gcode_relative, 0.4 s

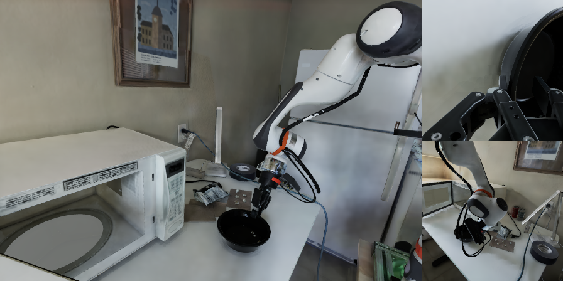R 445 -71 56, 2 57 -82, 4 82 57, 36. Camera 197 563 522, 58 -77 -27, -79 -61 6

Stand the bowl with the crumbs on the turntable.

G91 G1 X-0.1 Y1.0 Z-1.3 A0.0 B0.1 C-0.2 S0.1
